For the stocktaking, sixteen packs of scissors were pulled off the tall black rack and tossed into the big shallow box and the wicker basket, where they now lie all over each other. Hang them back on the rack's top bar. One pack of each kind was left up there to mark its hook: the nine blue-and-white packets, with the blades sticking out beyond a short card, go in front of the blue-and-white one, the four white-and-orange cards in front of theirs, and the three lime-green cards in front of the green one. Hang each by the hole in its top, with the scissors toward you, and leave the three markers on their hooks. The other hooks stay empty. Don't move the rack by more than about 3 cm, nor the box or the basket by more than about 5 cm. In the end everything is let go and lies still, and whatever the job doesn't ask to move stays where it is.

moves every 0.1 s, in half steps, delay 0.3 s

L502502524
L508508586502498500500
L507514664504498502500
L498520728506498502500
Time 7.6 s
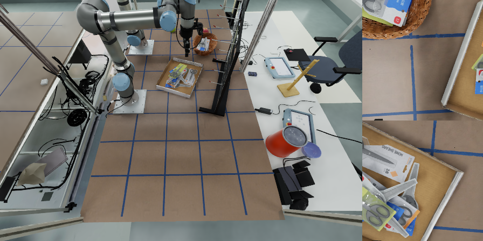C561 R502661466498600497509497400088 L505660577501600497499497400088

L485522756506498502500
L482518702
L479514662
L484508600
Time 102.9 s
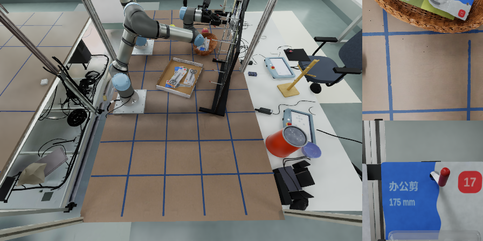C561 R576628509596499471471501404082 L503663617500600500500500400088

R512500496
R512500496
R510500496
R510502496
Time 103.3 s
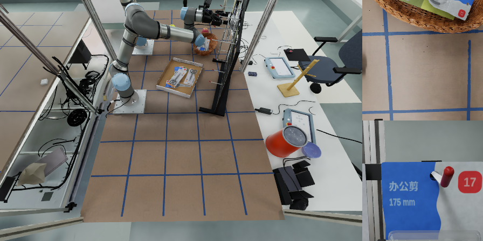C561 R577628508596499471471501404082 L503663617500600500500500400088

R510502496
R510502496
R510502496
R510500496
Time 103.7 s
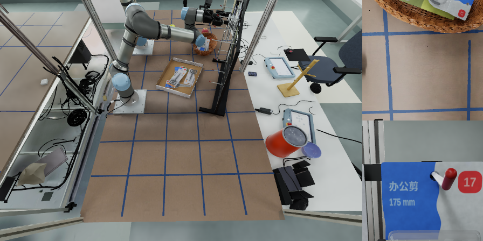C561 R579628508596499471471501404082 L503663617500600500500500400088

R510500496
R510500496
R508500496
R506502496
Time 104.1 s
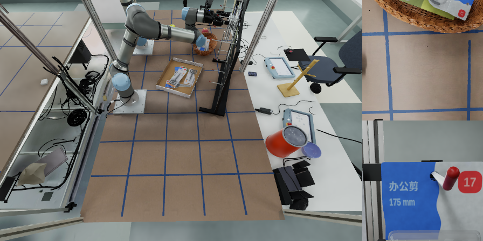C561 R579628508596499471471501404082 L503663617500600500500500400088

R504502498
hold
hold
hold
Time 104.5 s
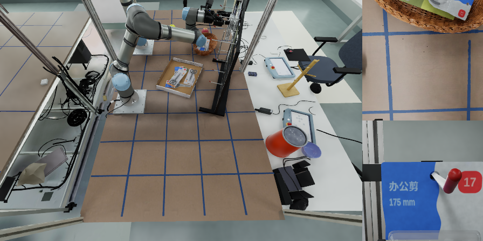C561 R580629507596499471471501404082 L503663617500600500500500400088

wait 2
R500500500500500500514
R500502500500500500507
R498502500500500500507
R496502500500500500507
R496502500500500500507
R496502500
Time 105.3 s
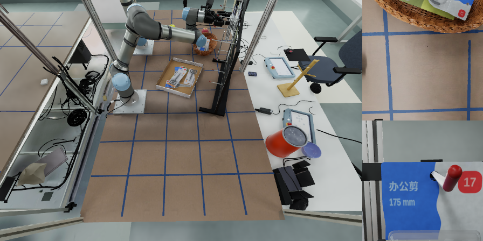C561 R581629507596499471471501404082 L503663617500600500500500400088

hold
hold
R496498500
R498496502
